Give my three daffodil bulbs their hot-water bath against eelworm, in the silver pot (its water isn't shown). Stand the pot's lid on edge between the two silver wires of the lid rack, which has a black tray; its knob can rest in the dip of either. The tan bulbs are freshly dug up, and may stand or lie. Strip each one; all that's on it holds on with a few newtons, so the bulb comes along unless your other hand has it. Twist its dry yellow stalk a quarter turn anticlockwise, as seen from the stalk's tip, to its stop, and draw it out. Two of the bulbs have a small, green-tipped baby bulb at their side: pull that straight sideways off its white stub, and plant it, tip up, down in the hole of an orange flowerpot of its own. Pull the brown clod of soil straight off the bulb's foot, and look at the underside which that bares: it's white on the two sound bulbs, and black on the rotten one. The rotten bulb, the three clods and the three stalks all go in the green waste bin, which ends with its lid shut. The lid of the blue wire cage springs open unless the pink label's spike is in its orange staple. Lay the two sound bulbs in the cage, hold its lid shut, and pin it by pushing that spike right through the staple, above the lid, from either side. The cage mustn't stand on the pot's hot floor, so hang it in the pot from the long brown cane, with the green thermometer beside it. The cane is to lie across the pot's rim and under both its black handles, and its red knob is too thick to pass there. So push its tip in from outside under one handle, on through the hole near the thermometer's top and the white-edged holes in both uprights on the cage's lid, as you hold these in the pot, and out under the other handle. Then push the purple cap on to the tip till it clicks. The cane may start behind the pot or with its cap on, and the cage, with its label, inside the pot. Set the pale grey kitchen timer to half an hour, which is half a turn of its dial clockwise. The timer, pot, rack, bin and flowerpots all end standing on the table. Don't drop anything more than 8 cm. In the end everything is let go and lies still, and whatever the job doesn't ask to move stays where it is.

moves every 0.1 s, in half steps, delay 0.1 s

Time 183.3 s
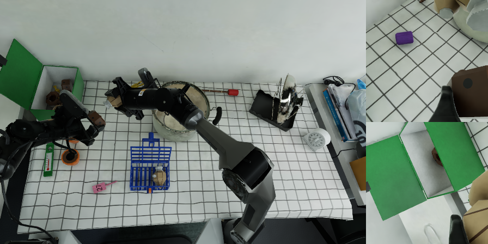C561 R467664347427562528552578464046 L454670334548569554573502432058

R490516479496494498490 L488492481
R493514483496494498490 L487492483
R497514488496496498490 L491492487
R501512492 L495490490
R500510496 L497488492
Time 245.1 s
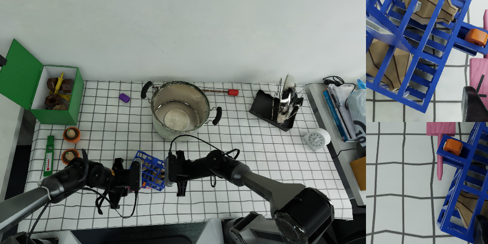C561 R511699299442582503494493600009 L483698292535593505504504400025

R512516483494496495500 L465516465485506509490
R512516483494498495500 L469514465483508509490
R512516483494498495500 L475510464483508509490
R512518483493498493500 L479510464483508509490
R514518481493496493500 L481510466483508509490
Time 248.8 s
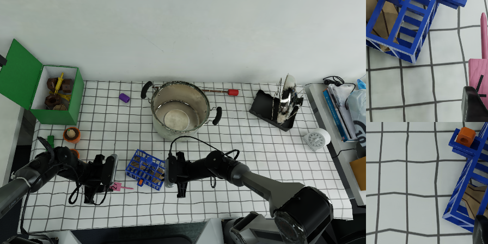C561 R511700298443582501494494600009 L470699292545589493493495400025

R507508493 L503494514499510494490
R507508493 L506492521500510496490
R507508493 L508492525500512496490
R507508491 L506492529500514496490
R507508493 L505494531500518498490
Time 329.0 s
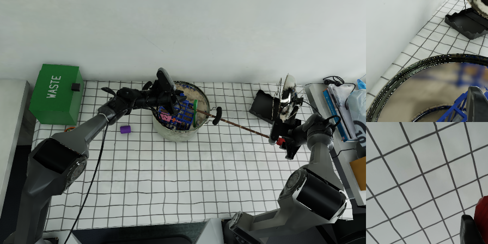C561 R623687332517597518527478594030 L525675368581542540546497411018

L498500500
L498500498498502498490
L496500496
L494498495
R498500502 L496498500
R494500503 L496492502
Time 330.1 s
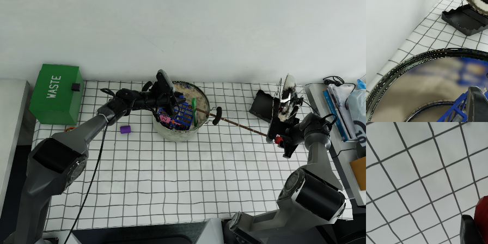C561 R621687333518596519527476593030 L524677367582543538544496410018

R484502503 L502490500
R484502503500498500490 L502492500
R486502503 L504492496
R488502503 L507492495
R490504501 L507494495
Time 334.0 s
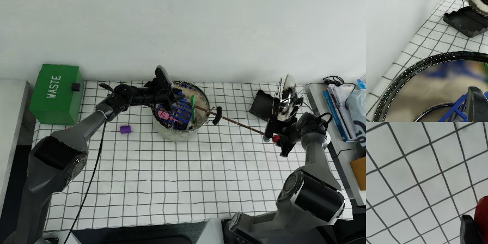C561 R619687334520596520529475592030 L523676369582543537543496410018

L497506506
L497506506
L497506506
L497506506
L497504506
L497504506
L498504504
L498504504
L498504504
L498504504
L498504504
L498504504
L498504504
R502500498 L498504504
R506500497 L498504504
R510500495 L498504504
R517500493 L498504504
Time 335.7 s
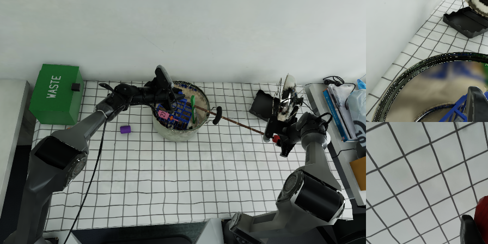C561 R619687334520596520527475593030 L524675370583542537542496409018

R521500492 L493506505
R527498490 L480508518502492502490
R525500492502508500490 L476508524502490502490
R525500492500508500490 L478508522502492502490
R525500492500508500490 L478508522502492502490
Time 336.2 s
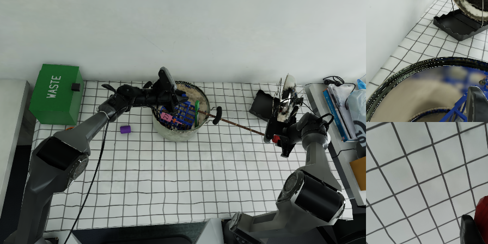C561 R618687334518596521523475594030 L527675367585541534539494408018

R525500492500508498490 L482508519502494504490
R525500492500508498490 L484508517502494502490
R525500490500508498490 L487506513
R523498492500508498490 L487506511
R521498494500508498490 L489506509
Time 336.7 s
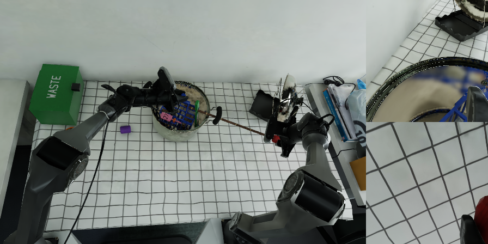C561 R618687334517596521523475594030 L526675367585541534540494409018

R519498494500506498490 L489506509
R518498496500506498490 L489504509
R514496497 L489504509
R504496504
R495498506 L514502483498506500490
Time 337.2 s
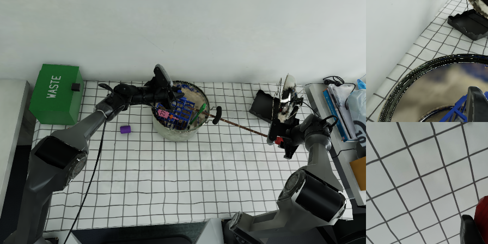C561 R621687333519596520524476594030 L522676372582541540545496411018

R495500506 L518500479498508500490
R496500504 L516500481498506500490
R496500504 L513500485498506500490
R496500504 L511500487
R498498502 L509500489
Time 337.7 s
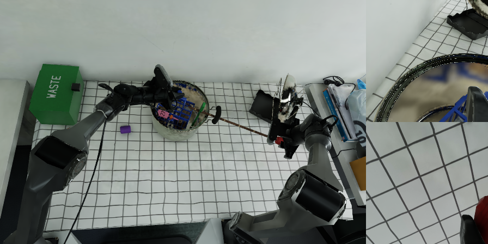C561 R621687333519596520525476594030 L523676371582541538544496410018

L505500494
hold
hold
hold
hold
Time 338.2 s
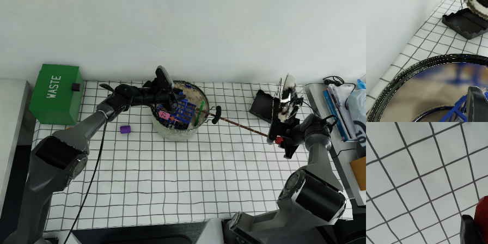C561 R621687333519596520526476594030 L524676369583542537542495410018

hold
hold
hold
hold
hold
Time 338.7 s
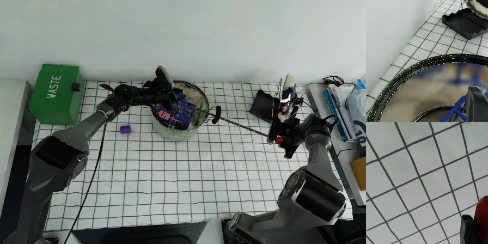C561 R621687333519596520526476594030 L524676369583542537542495410018

hold
hold
hold
hold
hold
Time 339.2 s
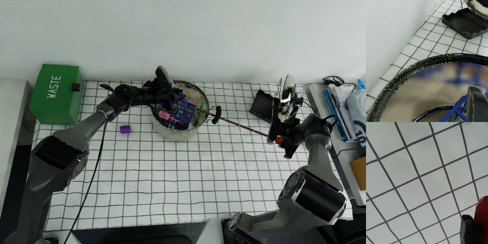C561 R621687333519596520526475594030 L524676369583542537542495410018

hold
hold
hold
hold
hold
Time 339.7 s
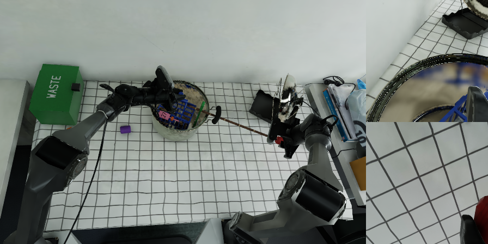C561 R621687333519596520526475594030 L524676369583542537542495410018

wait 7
L504500498
L506498497
L512500495
L519500494
L521500492
L523498494
L518498496
L514498499
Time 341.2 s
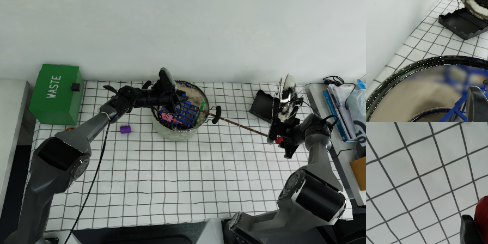C561 R621687333519596520526475594030 L527676368583542536542495409018

R496500502 L510498503
R492502503 L508498503
R488502505 L506498503
R486500505 L504500502
R486500503 L504500504
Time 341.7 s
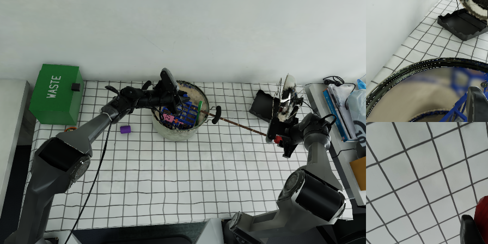C561 R620687334518596520525475594030 L528676367583542536542495410018

R488502499 L504500502
R494500497
R498500496
R500500496
R500500496
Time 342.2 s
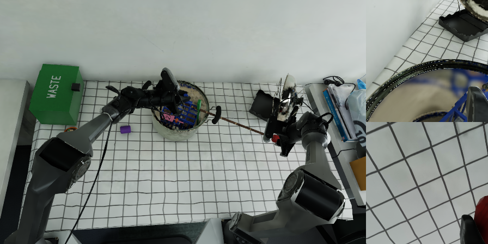C561 R618687334518596521526475593030 L528676368583542537543495410018

R500500496
hold
hold
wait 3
R494500501 L498498502
R488500503 L496498504
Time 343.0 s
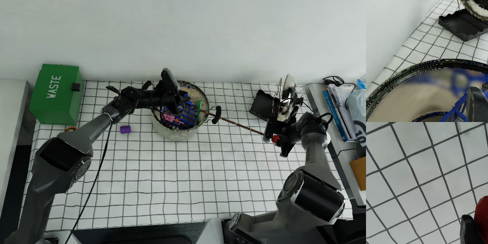C561 R618687334518596520526475593030 L529676368583542537543495410018

R479500506 L492498505
R473500510 L490500505
R467500511 L490500505
R465500511 L488500503
R467500511 L486500505
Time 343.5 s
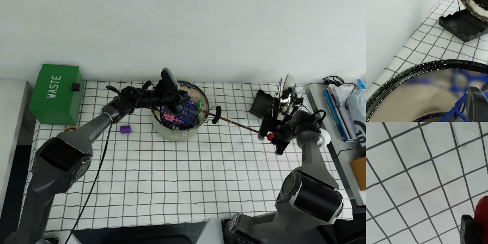C561 R613687336518596520526475593030 L528676368583542537543496410018

R469500511 L486500503
R477500508 L490500501
R482502504 L492502499
R484500505 L492500499
R484500505 L492500499
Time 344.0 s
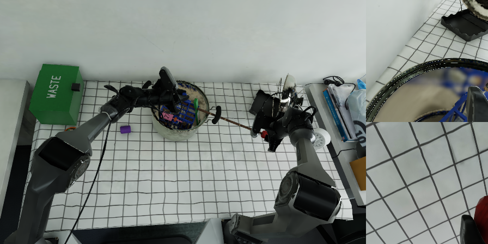C561 R608687338518596521526475593030 L527676369583542538543495410018

R484500505 L492500499
R484500505 L494502499
R484500505 L496502500
R490500503
R496500500
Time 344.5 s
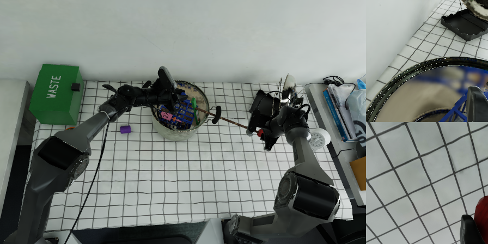C561 R604687339518596520526475593030 L526676369583541537543495410018

hold
hold
hold
R490502503 L500498498
R481502506502498500490 L500494500
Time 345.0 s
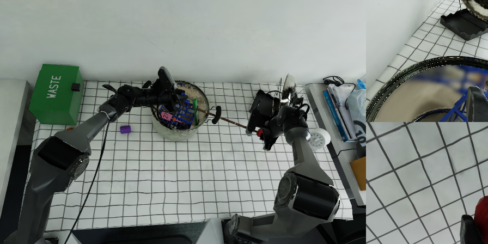C561 R604687339519596520526475593030 L526676369583542537543495410018

R467504513506498501490 L500492500
R454506516506498501490 L500488500
R446506521508498501490 L500488500
R444508523510496501490 L500490500
R460506519508498501490 L502492500
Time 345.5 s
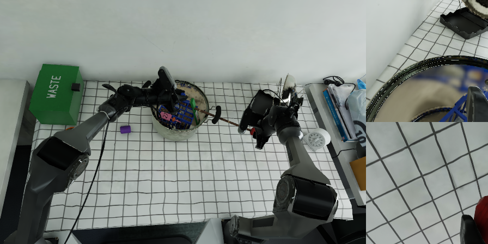C561 R597687340519596522527473592030 L526676369583542536542496409018

R464504519506498501490 L502494500
R464504517506496501490 L502494502
R466504517506496501490 L502496502
R471504515504496500490 L502494500
R475504514 L502496500
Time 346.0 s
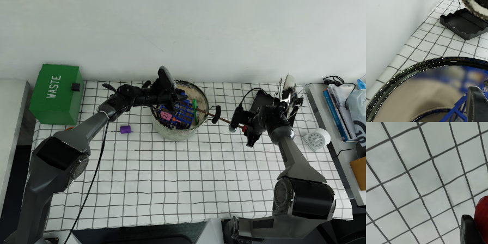C561 R590688343518595525528470591030 L526675369583542536542495409018

R477504514 L500496502
R479502514504496498490 L500496502
R485502513 L500496502
R487504513 L500496502
R485504513
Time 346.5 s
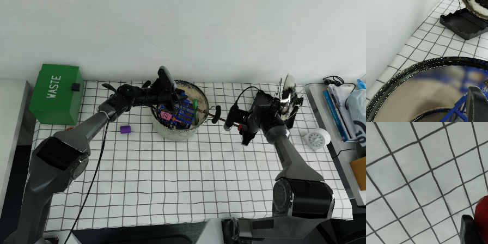C561 R586687344519595527528469591029 L526675369583542536542495409018

R485504513
R489504511
R495504510
R497504510
R497504510
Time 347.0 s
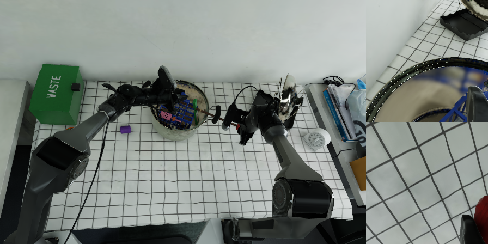C561 R584687344519594527528468590029 L526675369583542537542495409018

R497504508
R497504506
R500504502
hold
hold
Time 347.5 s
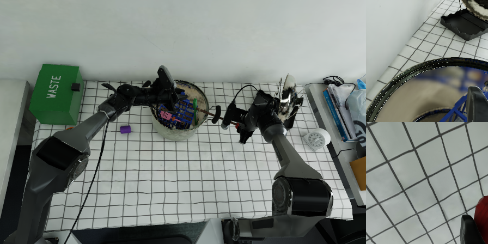C561 R584687346518594528527467591029 L526675369583542537542495410018

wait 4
R498500498 L502502500
R498498498498498498490 L500504500
R498496498496498496490 L500506500
R496494498496500496490 L500508500
R496496498 L500506500
R498498496 L500506500
R492500497 L500506500
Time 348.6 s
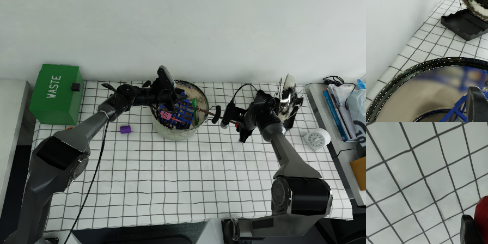C561 R584687347520594529526467591029 L526675369583542537543495410018

R484500501 L500506500
R471498506500500498490 L500506500
R463498509 L500506500
R457498510 L500504500
R455498510502500500490
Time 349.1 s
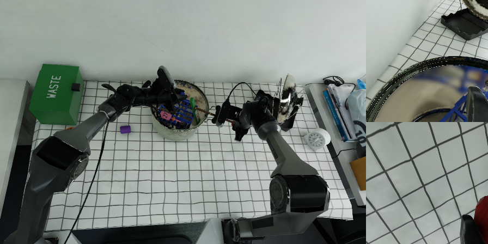C561 R579687348521593529525466591029 L526676369583542537543495410018

R465498505
R471498506
R473500506
R474500504
R476500502500502500490
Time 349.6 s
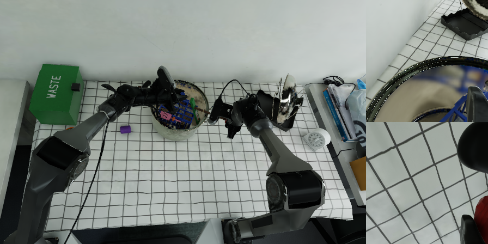C561 R574687350521593530524465590029 L525676369583542537543495410018

R480500500
R480500500
R480500502
R480500502
R486500499
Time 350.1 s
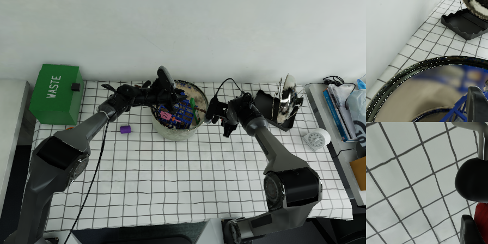C561 R570686351522593531524464590029 L525676369583542537543495410018

R490500497
R492500497
R494500495
R494500495
R494500495
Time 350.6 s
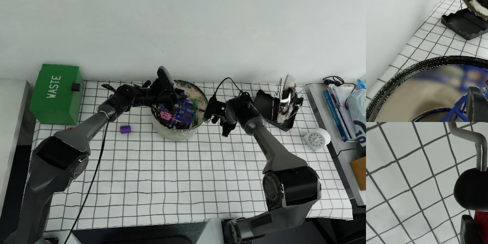C561 R570686352522593531524465590029 L525676369583542537543495410018

R494500497
R496500498
hold
hold
hold
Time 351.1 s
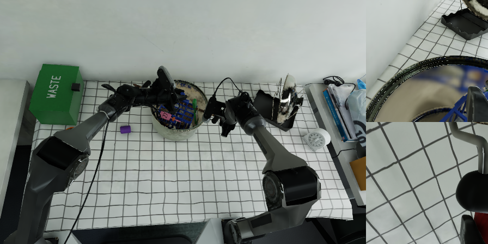C561 R569686351522593530525465590029 L525676369583542537543495410018

L500500500500500500522
L500500498500500500522
L500502498500500500517
L498518498
L498530498
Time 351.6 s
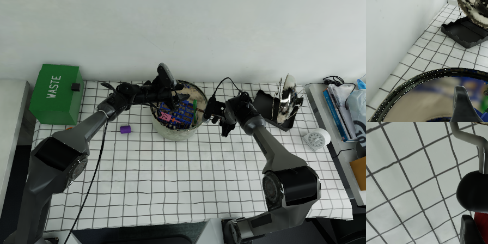C561 R569686351522593530524465590029 L526671369584539538543496410039

L498528498
L498528498
L487522493
L473516488
L452498480498500504500
